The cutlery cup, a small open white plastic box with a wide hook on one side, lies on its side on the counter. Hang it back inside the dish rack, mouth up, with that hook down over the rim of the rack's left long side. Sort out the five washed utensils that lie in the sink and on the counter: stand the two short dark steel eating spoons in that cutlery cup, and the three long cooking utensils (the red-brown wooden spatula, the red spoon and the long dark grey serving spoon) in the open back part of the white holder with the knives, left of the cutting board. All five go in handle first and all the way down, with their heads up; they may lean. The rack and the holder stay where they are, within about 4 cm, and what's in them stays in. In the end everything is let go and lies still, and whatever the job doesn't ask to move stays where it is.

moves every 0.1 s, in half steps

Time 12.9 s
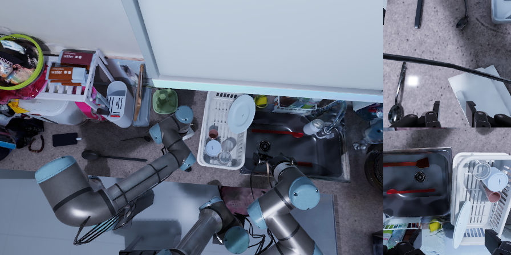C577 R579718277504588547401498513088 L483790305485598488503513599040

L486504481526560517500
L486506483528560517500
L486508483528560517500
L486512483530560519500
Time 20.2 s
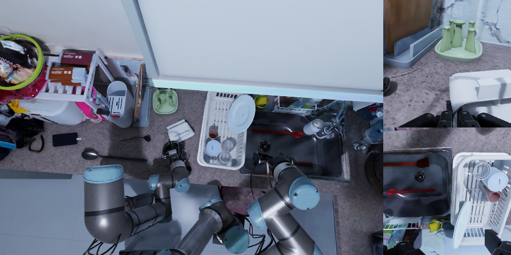C577 R579718277504588547401498513088 L471812307475553581595499530007

L510412517483480478493
L529372527478472466493
L546346533473466459493
L569338536473464455493
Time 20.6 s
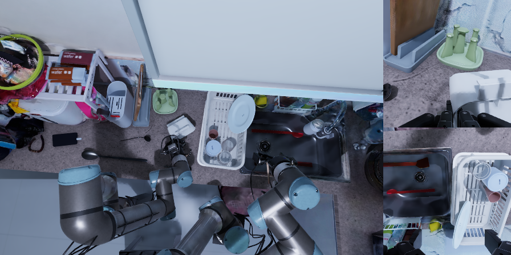C577 R579718277504588547401498513088 L473802310474561575592492538007

L560372529480472464493
L572374530480472464493
L588378532480470462493
L607372534477468458493
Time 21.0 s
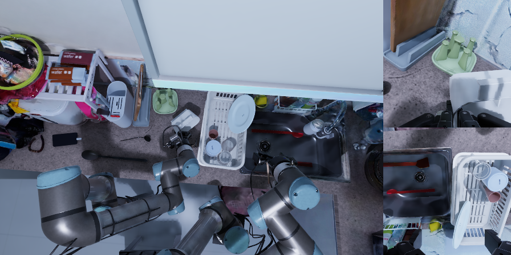C577 R579718277504588547401498513088 L483784314476573564583481553007

L623370536474466453493
L598400529480474464493
L602402529480474462493
L606408528479474460493
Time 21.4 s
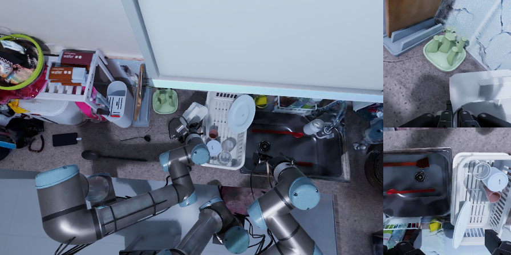C577 R579718277504588547401498513088 L496771318482582554572473564007

L618404529475470457493
L622406528472470453493
L624410526470468451493
L615418523468470449493
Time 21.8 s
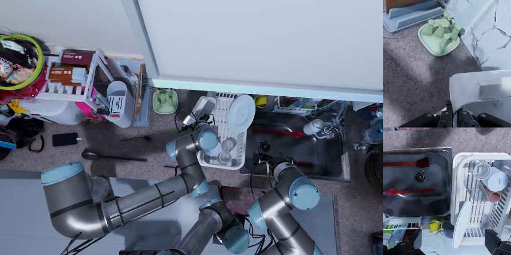C577 R579718277504588547401498513088 L509761321490589545559469574007

L607426520468470449493
L594436515466472450493
L584444513464472450493
L567458508469476455493
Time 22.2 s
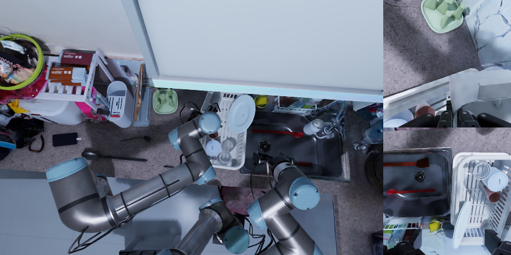C577 R579718277504588547401498513088 L522753323507595530541470586007

L553468506471480461493
L539478504476484466493
L530482503481488472493
L522486501485490478493
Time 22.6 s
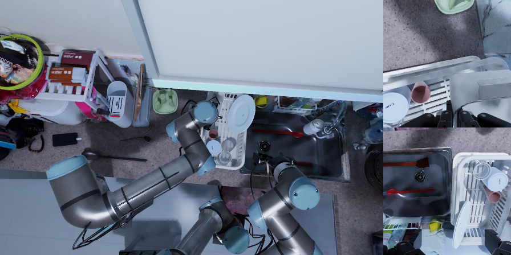C577 R579718277504588547401498513088 L527750324519596521530474592007

L520490500486490479493
L518492500486490479493
L518494498486490479493
L516496498486492479493
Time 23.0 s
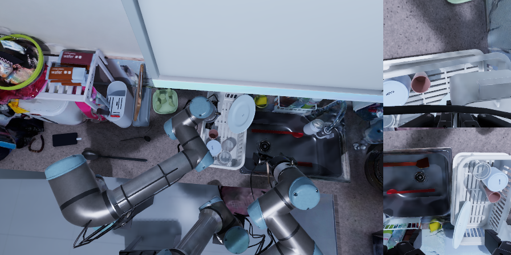C577 R579718277504588547401498513088 L529749324526595516524477594007

L514498498486492479493
L510500499490494485493
L510500499490494487493
L510502499493496489493
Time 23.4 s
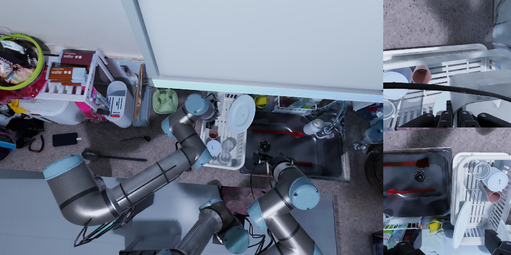C577 R579718277504588547401498513088 L531749323533594512520480596007

L510502499493496489493
L510502499493496489493
L508502499493496489493
L508502497493496489493
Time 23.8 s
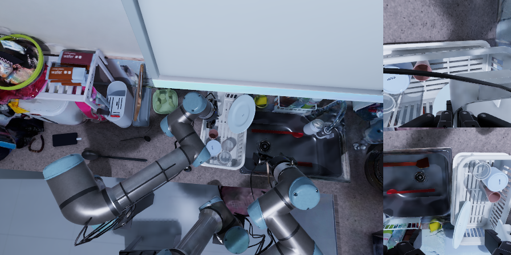C577 R579718277504588547401498513088 L532749323537592510518482597007

L508502497493496489493
L510502497493496489493
L510504499493496489493
L510504499493496491493
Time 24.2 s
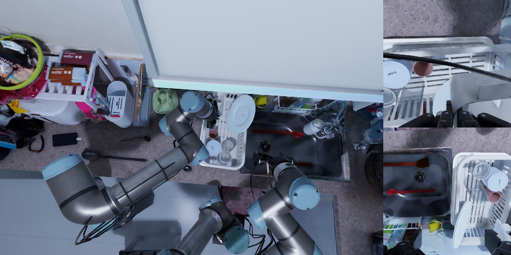C577 R579718277504588547401498513088 L533749323540591508515484598007

L508502499495496491493
L506502499497498494493
hold
hold
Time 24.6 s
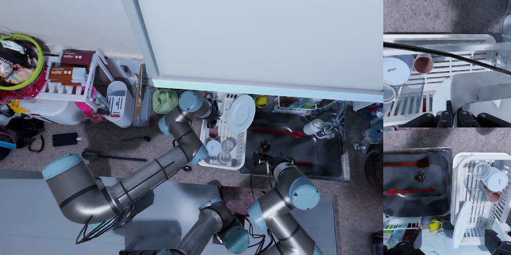C577 R579718277504588547401498513088 L534749323543590507514486598007

hold
hold
hold
hold
L500538502
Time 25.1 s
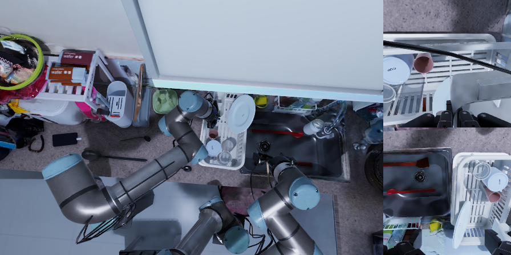C577 R579718277504588547401498513088 L534750323543590507514486598007

L494618505
L484694502500504500493
L478712499
L479670496
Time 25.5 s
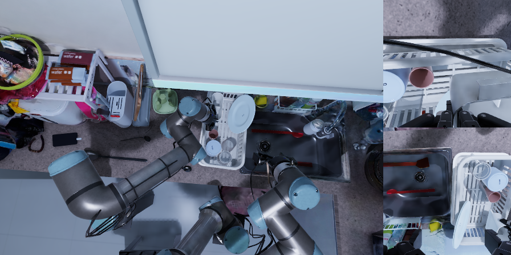C577 R579718277504588547401498513088 L533764323544590507514486598007

L483612496
L490560497
L494528499
L498510500
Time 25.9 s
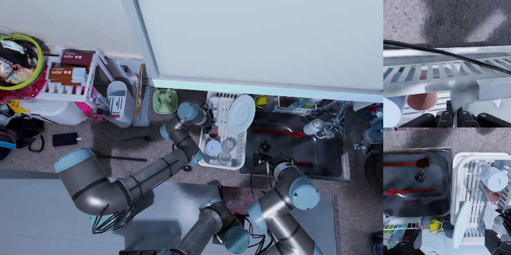C577 R579718277504588547401498513088 L531779323544590506515486598007

hold
L502492500
L502490502
L500490502
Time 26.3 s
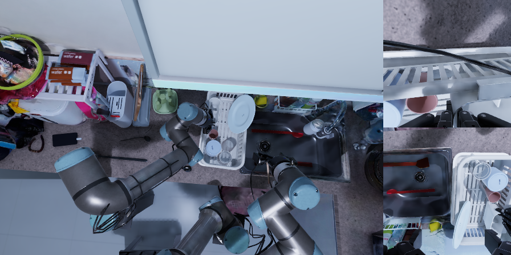C577 R579718277504588547401498513088 L531780323544590506515486598007

L500490502
L498490502
L496492502
L494496501
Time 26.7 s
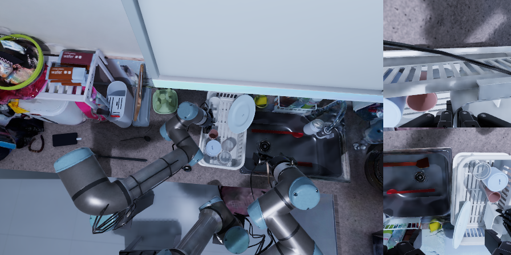C577 R579718277504588547401498513088 L531779323543590506515486598007

L492498501
L492500501
L490504501
L488506501
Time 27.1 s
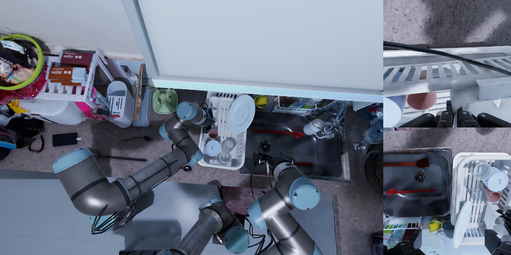C577 R579718277504588547401498513088 L530778323544590506515486598007

L500500500
L500500500
hold
hold
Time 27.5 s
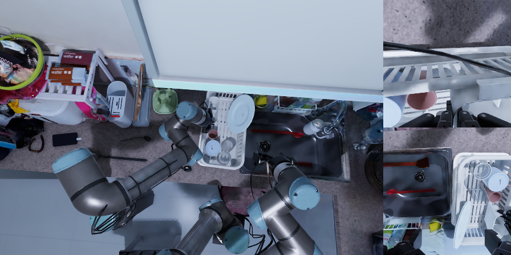C577 R579718277504588547401498513088 L530778323544590506515486598007

L502512500
L502526500
L504536500
L502536498
